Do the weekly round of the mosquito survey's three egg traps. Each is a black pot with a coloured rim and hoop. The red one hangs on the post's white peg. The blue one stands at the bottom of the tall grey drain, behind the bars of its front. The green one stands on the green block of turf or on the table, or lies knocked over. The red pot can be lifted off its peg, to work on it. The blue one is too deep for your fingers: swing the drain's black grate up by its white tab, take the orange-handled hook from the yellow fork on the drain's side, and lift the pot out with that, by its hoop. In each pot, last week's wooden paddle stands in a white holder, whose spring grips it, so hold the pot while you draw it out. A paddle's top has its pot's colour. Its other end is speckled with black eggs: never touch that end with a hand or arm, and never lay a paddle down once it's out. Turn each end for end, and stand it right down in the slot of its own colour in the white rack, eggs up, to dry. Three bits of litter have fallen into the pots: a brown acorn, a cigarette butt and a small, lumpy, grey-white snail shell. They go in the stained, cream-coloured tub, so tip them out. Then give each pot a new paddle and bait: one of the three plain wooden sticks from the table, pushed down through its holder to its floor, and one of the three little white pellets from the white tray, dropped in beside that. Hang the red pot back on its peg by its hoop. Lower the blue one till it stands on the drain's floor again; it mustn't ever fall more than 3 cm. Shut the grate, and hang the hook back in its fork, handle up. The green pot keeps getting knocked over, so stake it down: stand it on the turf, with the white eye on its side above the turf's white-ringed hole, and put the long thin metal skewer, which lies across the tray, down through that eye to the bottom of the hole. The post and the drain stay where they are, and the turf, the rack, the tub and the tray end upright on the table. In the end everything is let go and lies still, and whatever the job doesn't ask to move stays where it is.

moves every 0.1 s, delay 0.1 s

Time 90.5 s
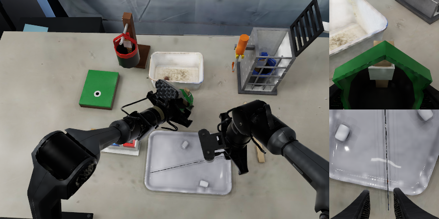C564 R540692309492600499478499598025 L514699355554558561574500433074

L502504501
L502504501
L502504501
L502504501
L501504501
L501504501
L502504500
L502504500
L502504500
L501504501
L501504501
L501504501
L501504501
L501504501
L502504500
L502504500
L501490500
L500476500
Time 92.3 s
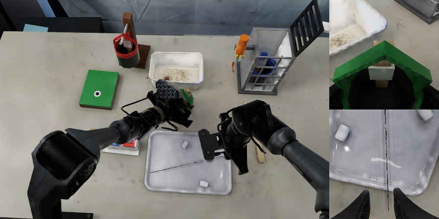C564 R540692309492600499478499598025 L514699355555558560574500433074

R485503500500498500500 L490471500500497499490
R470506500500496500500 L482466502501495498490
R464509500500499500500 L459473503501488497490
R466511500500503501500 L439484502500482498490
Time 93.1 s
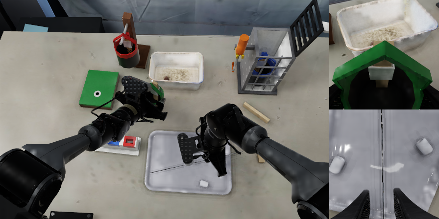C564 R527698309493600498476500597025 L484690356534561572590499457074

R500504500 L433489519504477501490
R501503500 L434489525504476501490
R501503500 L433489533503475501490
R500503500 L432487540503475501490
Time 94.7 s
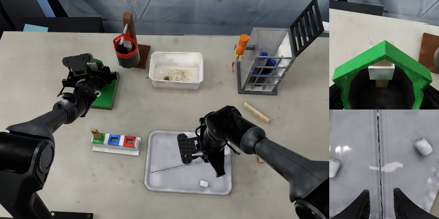C564 R527700310493600499478499597025 L439690381490559580599500512074

L496501501
L496501501
L496501501
L496501501
L496501501
L497501501
L497502501
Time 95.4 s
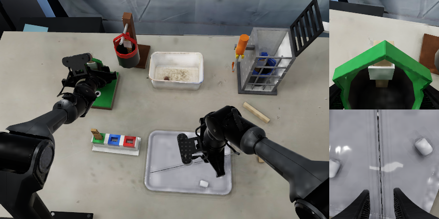C564 R527700310493600499478500597025 L439690381490559580599500512074

L497502501
L497502501
L497501501
L497501501
R499511499 L497504500
R499521499 L497507499
R498526499 L497509499501500500490
R498525500 L497510499
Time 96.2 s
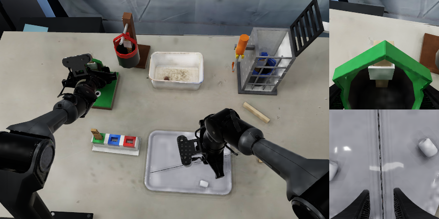C564 R527705309493600498478500598025 L439691381490558581599500512074

R497520500 L497509500
R497516501 L497507500
R498513501 L497505501
R498512501 L496503501
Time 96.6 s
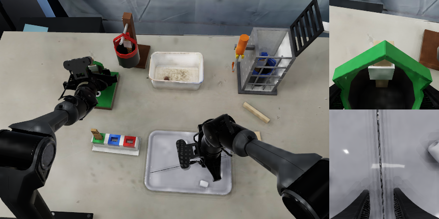C564 R527711309493600499479500598025 L439693381491558581599499512074

R499508500 L497503500
R499504500 L497503500
L497503500
L497503500
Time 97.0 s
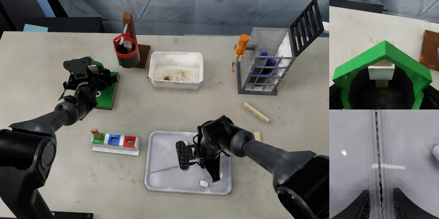C564 R526713309493600499479500598025 L439693381491558581599499512074

R500500500500499500475 L497503500
R500500500500499500475 L497503500
R500500500500499500489 L498503499
L498503499
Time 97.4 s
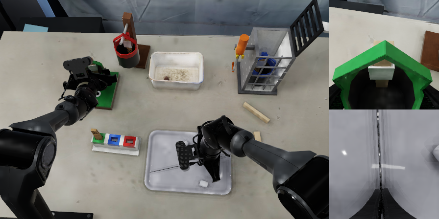C564 R526713309493600499479500598001 L438693381490557581599500512074

L498503499
L499503499
L499503499
L499503499
L499503499
L499503499
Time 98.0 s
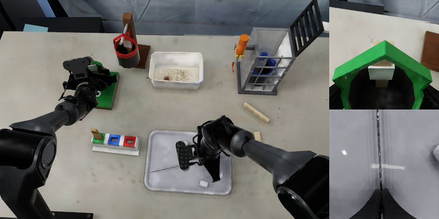C564 R526713309493600499478500598001 L438693381490557581599500512074

L499503499
L499502499
L499502499
L499502499
L499502499
L499502499
L499502499
L499502499
L499502499
L499502499
L499502499
L499502499
L499502499
L499502499499500500527
L499502499499500500527
L500502499499500500520
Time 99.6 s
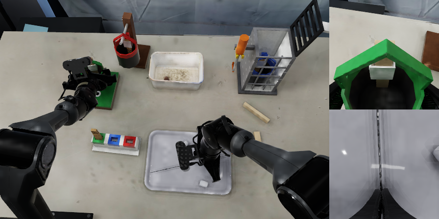C564 R526713309493600499478500598001 L437694381490558581599500513096

L502500500
L503499500
L503499500
L504499501
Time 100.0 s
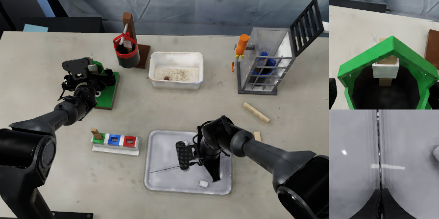C564 R526713309493600499478500598001 L437694381489558581599501513099

L504499501
L504499501
L505495496
L506491491
L505490488
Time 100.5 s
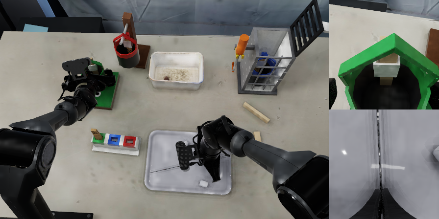C564 R526713309493600499478500598001 L437694380489559580599501513099

L507487489
L507488494
L506490497
L505492499
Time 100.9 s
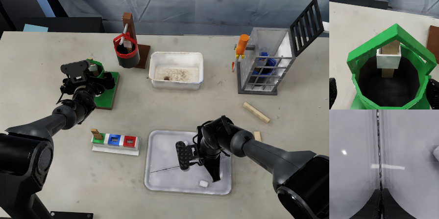C564 R526713309493600499478500598001 L437693377488559580599501514099

L505493500
L505493500
L505492500
L505492500
L505493500
L505493500
L505492500
L505493500
L505493500
L505493500
L508485489
L510478478
L511475470501501499460
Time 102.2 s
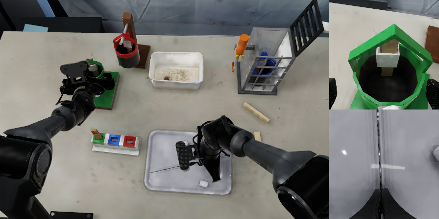C564 R526713309493600499478500598001 L438690374489559580599501513099

L510477467501501499460
L509482471500501500460
L509486474500501500478
L506491485500501500491
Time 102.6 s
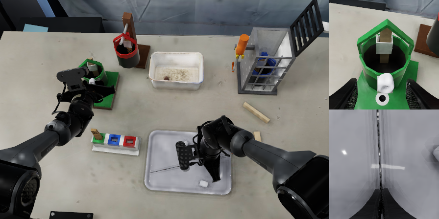C564 R526713309493600499478500598001 L440684364489559580599500513046

L503494493
L502496498
L503496499
L503496500
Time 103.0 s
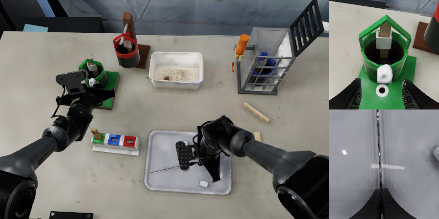C564 R526713309493600499478500598001 L440684362489559580599500513045

L503496500
L503496500
L503496500
L503496500
L503496500
L502496500
L502496500
L502496500
L502498505
L502501510502501500500
L502502512
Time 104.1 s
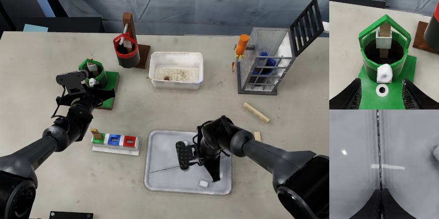C564 R526713309493600499478500598001 L440684362490559580599500513045

L501503513
L500502513
L499502513
L499503512
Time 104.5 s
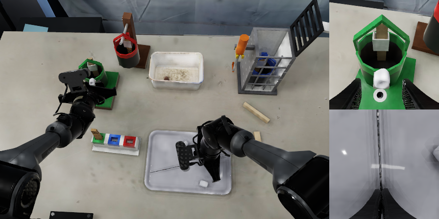C564 R526713309493600499478500598001 L440686365490559580599501512045

L499503512
L500501509
L500499507
L501498505
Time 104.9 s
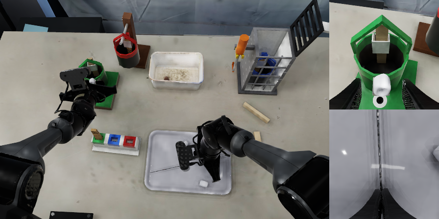C564 R526713309493600499478500598001 L440687367490559580599501512045

L501498504
L501497504
L500497504
L500497504
L500498503
L501498503
L501498504
L501498503
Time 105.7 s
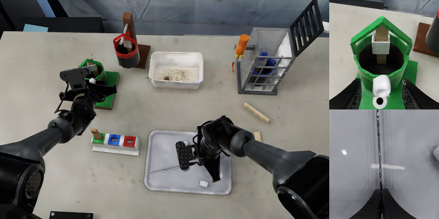C564 R526713309493600499478500598001 L440687367490559580599501512045

L501498503
L501498503
L501498504
L500498505
L500497505501500500495
L500497505501500500495
L501498504501501500490
L501498504501501500490
L501499504500500500490
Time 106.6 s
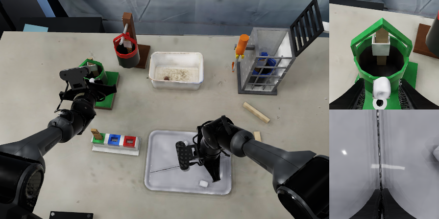C564 R526713309493600499478500598001 L440687368490558581599501512032

L501499503500500500490
L501499503500501500490
L501499503500500499490
L502499503500500499490
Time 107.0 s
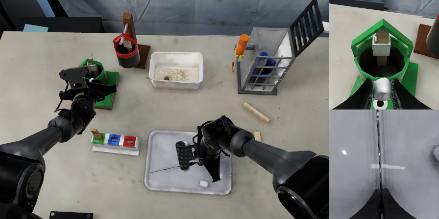C564 R526713309493600499478500598001 L440687368490558581599501512018

L502499503500501500491
L502499503501501500493
L502499503501501500494
L502500502500501499495
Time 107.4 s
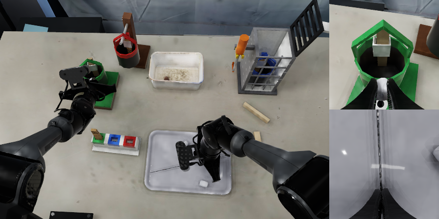C564 R526713309493600499478500598001 L440687368490558581599501512012

L502500502500500499495
L501500502500500499505
L502500502
L502500502
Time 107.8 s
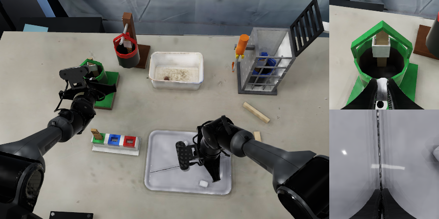C564 R526713309493600499478500598001 L440687368490558581599501512012

L502500502
L502500502
L502500502
L502500502
L502500502
L502500502
L501500502
L501500502
L502500502
L502500502
L502494502
L502489502
L502487502
L502484502
